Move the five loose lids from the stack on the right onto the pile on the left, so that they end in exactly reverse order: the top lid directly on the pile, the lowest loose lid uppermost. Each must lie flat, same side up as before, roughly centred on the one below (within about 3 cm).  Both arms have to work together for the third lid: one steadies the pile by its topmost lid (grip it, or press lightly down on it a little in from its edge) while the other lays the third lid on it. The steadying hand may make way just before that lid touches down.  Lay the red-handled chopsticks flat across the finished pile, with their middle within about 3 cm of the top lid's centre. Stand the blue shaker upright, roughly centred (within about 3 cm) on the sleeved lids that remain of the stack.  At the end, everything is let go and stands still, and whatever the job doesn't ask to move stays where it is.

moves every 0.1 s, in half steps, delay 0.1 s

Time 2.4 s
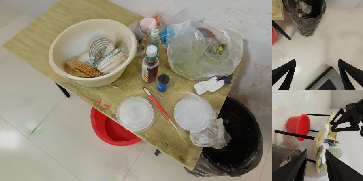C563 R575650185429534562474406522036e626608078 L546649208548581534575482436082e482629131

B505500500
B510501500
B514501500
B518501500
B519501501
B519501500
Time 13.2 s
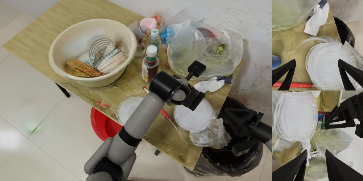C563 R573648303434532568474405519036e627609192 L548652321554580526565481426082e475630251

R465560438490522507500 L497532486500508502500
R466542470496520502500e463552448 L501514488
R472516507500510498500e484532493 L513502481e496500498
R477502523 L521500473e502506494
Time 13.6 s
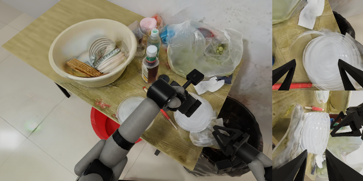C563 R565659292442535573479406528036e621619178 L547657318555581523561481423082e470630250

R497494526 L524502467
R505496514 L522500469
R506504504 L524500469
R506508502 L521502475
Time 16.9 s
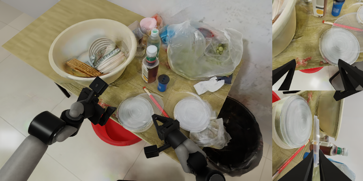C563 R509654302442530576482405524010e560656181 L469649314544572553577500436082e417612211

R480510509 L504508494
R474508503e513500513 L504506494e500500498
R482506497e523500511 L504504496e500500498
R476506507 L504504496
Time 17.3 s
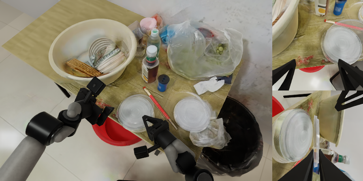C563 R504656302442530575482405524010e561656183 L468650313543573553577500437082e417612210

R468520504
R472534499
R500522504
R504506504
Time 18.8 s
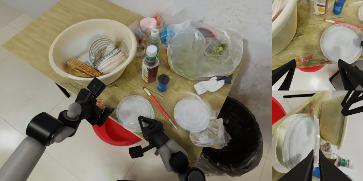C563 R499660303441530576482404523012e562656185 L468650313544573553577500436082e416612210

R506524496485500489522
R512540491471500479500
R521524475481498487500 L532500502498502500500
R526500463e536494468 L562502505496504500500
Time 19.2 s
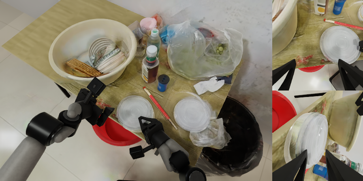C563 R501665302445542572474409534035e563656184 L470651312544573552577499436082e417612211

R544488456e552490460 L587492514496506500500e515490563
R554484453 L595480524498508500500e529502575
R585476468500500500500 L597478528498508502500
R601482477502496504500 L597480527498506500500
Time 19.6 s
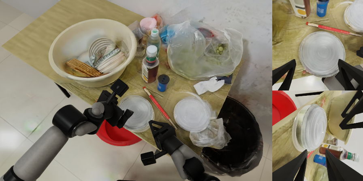C563 R513660296445542573475409533035e571653178 L488653312548576543573493432082e421612222

R563492481500496500500e563444481 L563478519
R557480479500496500500e563430483 L561474519500504500500
R581470478502496504500 L577482520498504502500
R617470484504498500500 L611484512494508500500
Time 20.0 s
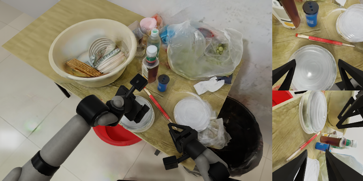C563 R531657294445539574476408531035e582645173 L503653315550577539570491429082e431614232

R603472477502494504500 L611480517494508498500
R605478479e553458481 L607480523496508500500
R607482481500496504500e547464486 L607488519496508500500
R591514484 L607490515494510500500
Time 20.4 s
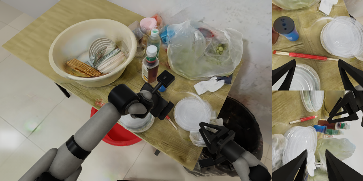C563 R555650292444535575478406527035e592637170 L525653316553579530565485426082e446616242

R573542487500498504500 L601490515494508500500
R535556488 L581486516498506500500
R514556493 L567490511498506500500
R492532494 L532494508
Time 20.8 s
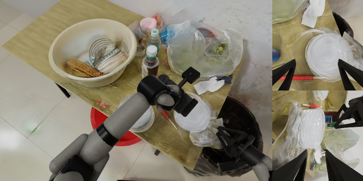C563 R568657290444534576479406526035e596634169 L544653318555580523561480423082e460615251

R496512496e490502503 L508494506
Re492502502 L498496502
L498496502
L496496502
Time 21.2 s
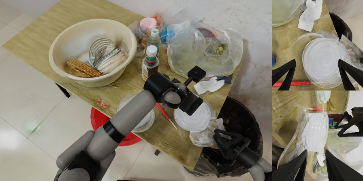C563 R567660289442533575480406526035e595635169 L547652318556580522560480423082e463615253

L496496502
L498496504
L498498504
hold
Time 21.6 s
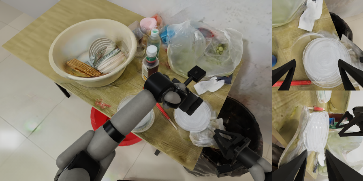C563 R567660289443534575480406527035e595635169 L547652318555580523560481423082e463614253

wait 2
R487502511 L494530496
R473504521 L490564495
R467502526 L491556490
R475500523 L493528486
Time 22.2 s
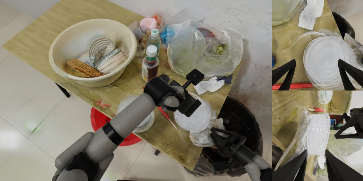C563 R564661291442534574478406527035e594636171 L546659318555580523560482422082e462615252

R489500513 L511500483
R494498504 L523492477
L528498465
L532500458
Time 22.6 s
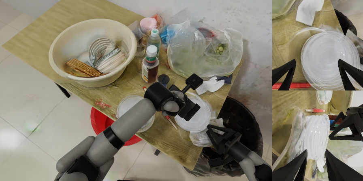C563 R562662294442534574478406527035e594637173 L547660315554581524561483423082e462618250

L528498465
Re488506501 L523496473
Re488504501 L513496483
L507498490e507512490
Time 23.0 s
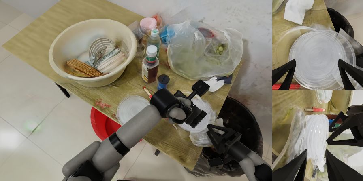C563 R562662294443534575479406527035e593637173 L551661310554581524561483422082e465621248

L504498494e504508492
L506498496
L502496500
L502496500
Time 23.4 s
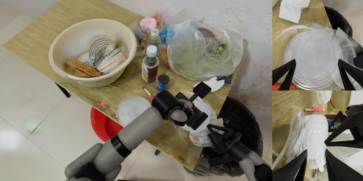C563 R562662294443534575479406527035e592638173 L552661309554581523560482422082e466622247

L500496500
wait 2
L502496500
L502496500
hold
R502498502500500500465 L496466504
R504498506500500500465 L491434510
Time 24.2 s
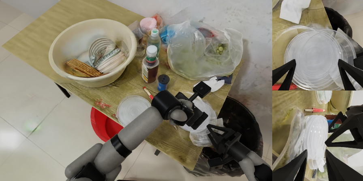C563 R562662294443534575479406527028e592638174 L552660308554581522560481422082e465622247

R504498506500500500480 L455422518506496500500
R504502502498500500487 L421430518510492499500
R500476500502500502487 L382472510510490503500
R498450502504500506488 L366508501508488506500
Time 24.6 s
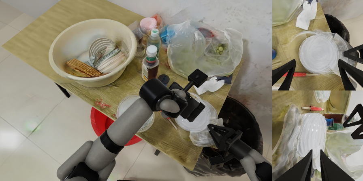C563 R563660295442533575479406526014e593638175 L542645312556578528562483423082e460621246

R470436506506500504490 L362520495506488506500
R444444507502500502490 L364514497508488504500
R408466507500500502492 L366508499510490503500
R392488510502500502492e450524507 L366512495508490506500
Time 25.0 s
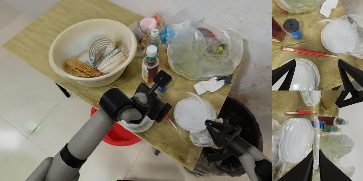C563 R555651297442531575481405524010e591639175 L515646313551577538569490428082e440618235

R387496514502500502492e445524513 L365512493506490506500
R393490518 L367512493508490504500e416438426
R393482520 L373514493506492504500e426434428
R393484518 L377518490504492506500
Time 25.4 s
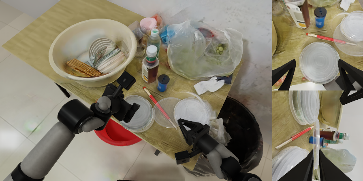C563 R531653298441531575481405525010e580644177 L488645314547574549574496433082e424610221

R397490519 L407516491504494504500
R397500519 L435518485500496502500
R413504516 L471516485
R427508516e473502529 L490510493
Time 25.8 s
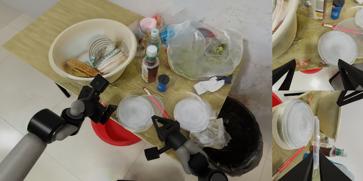C563 R509653301441531575481405524010e570646182 L471646313543572554578501437082e417604211

R461520512e493500520 Le494482502
R482524507 Le494480502
R500514504
R502502504 L496500502
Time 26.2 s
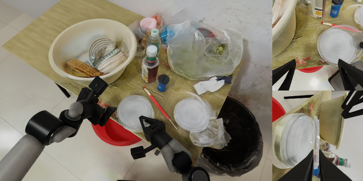C563 R500658302441531574481405524010e567647185 L471647312544572553577500436082e416602210

R504494504 L496500502
R504494504 L496498502
R504494504 L496498502
R504494504 L498496502
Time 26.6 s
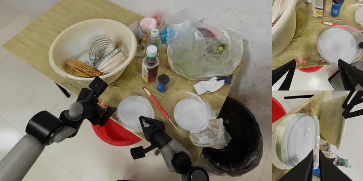C563 R500658302441531574481405524010e567647186 L471647312544573553577500436082e416602210

R504496502 L498496502
R502496502
R502496502
hold
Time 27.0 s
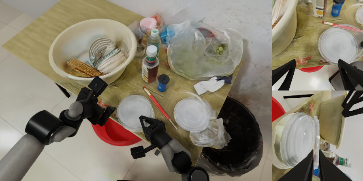C563 R501658302441530575481405524010e567647186 L470647312543573553577500437082e416602210

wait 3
R500500500500500500528
R500504500500500500528
R506518492486500491522
R509536486473500479500
R521518471481500487500 L530502501498500498500
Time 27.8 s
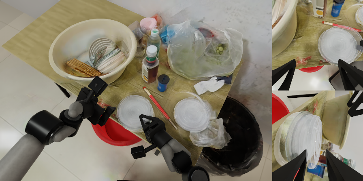C563 R502661302443538573477407530036e568647185 L470647312544573553577500437082e416602211

R526502459494498496500 L560504503494500498500
R544490454e554484461 L588500508494502498500e527518555
R556484455498494500500e566478463 L595488520498502500500e541532562
R589480472502490502500 L599488521498502500500
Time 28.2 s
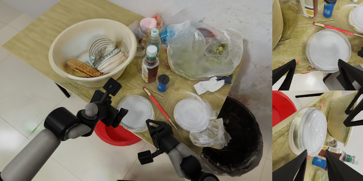C563 R512658296444542572474409533036e576644181 L486651311545576547577494436082e421606219

R609488481502488502500 L603490519496502498500
R615494485502486502500 L605496515496502498500
R605488483502484504500 L605496517496500498500
R609492485502484502500 L607498515494500496500
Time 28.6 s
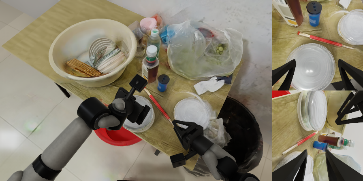C563 R533654295439539569474408529036e591639178 L503652314546577544576491436082e432615229

R612500487500486502500e576450502 L609498513494502496500
R615502487498486504500 L609498511494502498500e606546539
R616498489500486504500 L609498511494502498500e612544535
R598522491500488502500 L610498507494502494500
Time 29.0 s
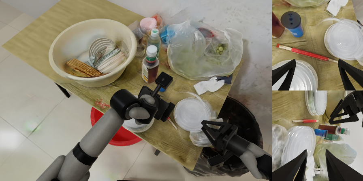C563 R558652294432535565474406524036e604631179 L524653316547579539576486436082e450623239

R578542494500490502500 L602504503492502496500
R540554494498494500500 L578500506494502500500
R510556496 L563492509e575510512
R490530494 L534492506e548510502
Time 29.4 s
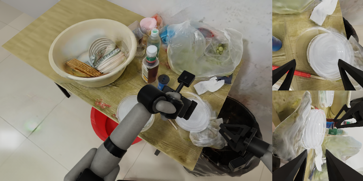C563 R572660293430535562474406523036e609628183 L542655317549580535575482437082e466627243

R498510496 L520496495
R498498498 L500502498
R498498498
R498498498
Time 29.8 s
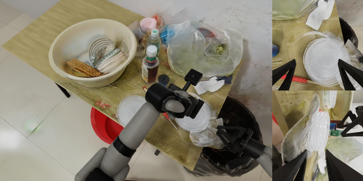C563 R572663293430535562474406523036e608628183 L546654317549580535575482436082e471628244

R498500496
R498500496
hold
hold
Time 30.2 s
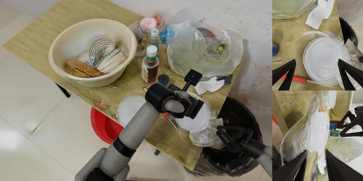C563 R571663293429535562474406523036e608629184 L546654317549580534574482436082e471628244

hold
R486504509 L498532500
R473506521 L498566498498500500500
R469506526 L498556494
R479502525 L502520492e513514485
R493500516 L517492489e527520481
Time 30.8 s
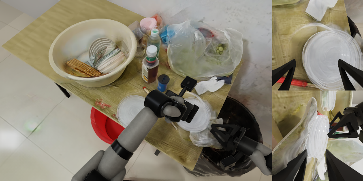C563 R567664296428534561475406523036e607630186 L544665316548582532575481437082e470629242

R496500508 L535484478
L535490474
L535494472
L531492478e537518476
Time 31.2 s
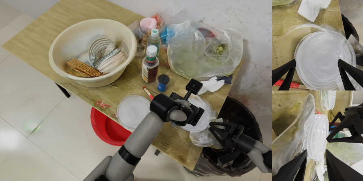C563 R566664297428534561475406522036e606630187 L549664313549581533575480437082e475632239

L523490483e537518476
L517490489
L508492498
L504492502
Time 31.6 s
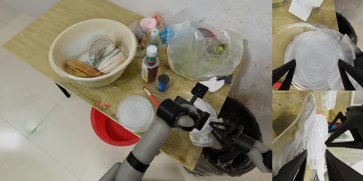C563 R566664297429534561474406523036e606630187 L553664310548581533575481437082e480635236

L504492500
L504492502
L502492500
L502492500
L502494500
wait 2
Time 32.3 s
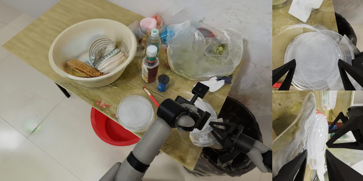C563 R566665297429534561474406523036e606630187 L553663310549581533575481436082e480635236

hold
R500498502502500500465 L494468504500500500460
R502498506502500500464 L489440511500500500460
R500496506500500502479 L459426518504498500460
R502506500496500498487 L431430520506500502460
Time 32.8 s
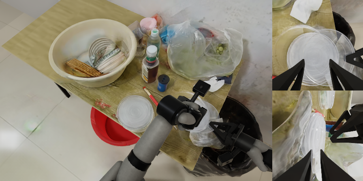C563 R566662299429532562475405520014e606631188 L551657310549581533574481436040e480634237

R502494494498500500488 L399470515506502506469
R500476494500500502489 L380504512506502508486
R478460495500500500490 L372520509505500510500
R458454496500500502491 L374518507505502510500
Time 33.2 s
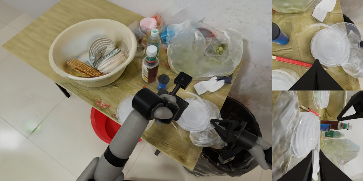C563 R565658300428530563477405520010e606631188 L532652313546581536575487435000e466631237

R422454498502498502491 L376510508506502508500
R404468501502498502491 L372510511506502508500
R384478500 L374514507506502508500
R390482506 L376516504505502510500
